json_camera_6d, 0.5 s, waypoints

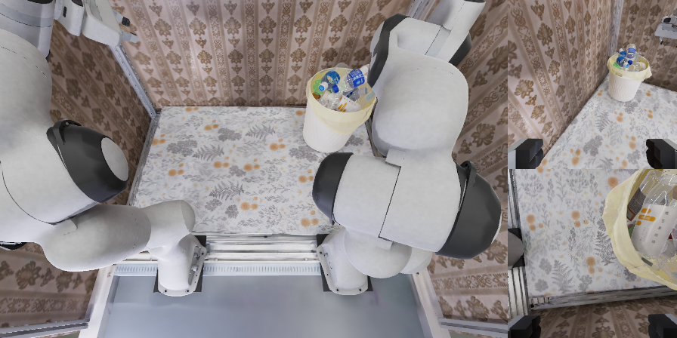R 442 -212 717, 3 50 87, 11 -86 49, 77. L -342 -383 633, 68 2 73, 47 76 -45, 77. Camera 952, -3 -49 -87
{"right": {"position": [0.442, -0.212, 0.717], "rotation": [-0.994, -0.081, 0.076, 0.108, -0.864, 0.491], "gripper": 0.077}, "left": {"position": [-0.342, -0.383, 0.633], "rotation": [0.567, -0.649, -0.508, 0.465, 0.761, -0.453], "gripper": 0.077}}

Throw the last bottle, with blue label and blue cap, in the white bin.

{"done": true}
